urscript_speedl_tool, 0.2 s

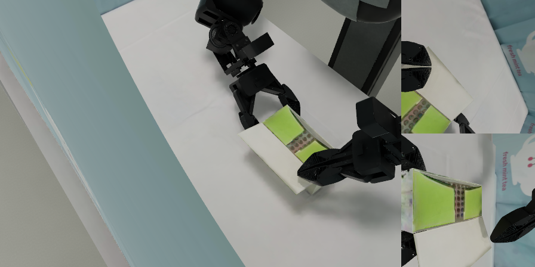R 186 857 518, 54 49 -69, -79 -1 -62, 79. L 195 775 384, -72 69 9, 12 -1 99, 0. Camera 894, 0 85 52, 100 0 0

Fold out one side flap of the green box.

speedl(in_tool([0.000, 0.000, 0.000, 0.00, 0.00, 0.00]), a=5) # right
rq_move(101) # right
speedl(in_tool([0.004, 0.000, -0.006, 0.00, 0.01, 0.05]), a=5) # left
rq_move(255) # left
